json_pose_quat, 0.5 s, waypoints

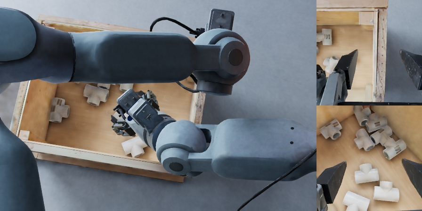R 394 144 169, 45 41 -79, 71 -70 4, 77. L 453 -39 277, 24 -1 -97, -15 -99 -3, 58. Camera 131 63 1330, 22 0 -98, 0 -100 0
{"right": {"position": [0.394, 0.144, 0.169], "rotation": [0.107, -0.869, -0.372, -0.307], "gripper": 0.077}, "left": {"position": [0.453, -0.039, 0.277], "rotation": [0.004, -0.990, 0.076, -0.120], "gripper": 0.058}}

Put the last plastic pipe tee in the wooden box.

{"right": {"position": [0.390, 0.134, 0.249], "rotation": [0.103, -0.852, -0.358, -0.367]}, "left": {"position": [0.448, -0.023, 0.310], "rotation": [0.003, -0.990, 0.078, -0.120]}}
